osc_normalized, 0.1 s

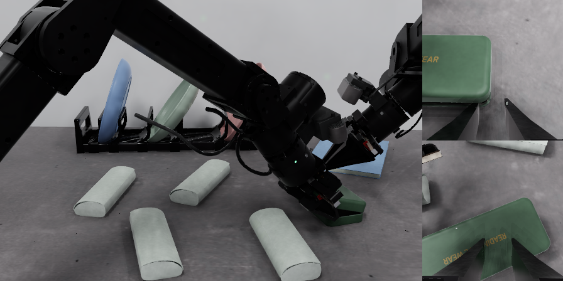R 442 -209 65, 6 71 -71, 99 -10 -2, 25. L 327 -183 31, 20 -56 -80, -94 -34 0, 25. Camera -339 -16 368, 95 1 -32, 1 -100 0

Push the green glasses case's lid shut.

[-0.009, 0.026, -0.026, 0.000, 0.000, 0.000, 0.41, -0.010, 0.036, 0.039, -0.006, -0.007, -0.002, 0.42]
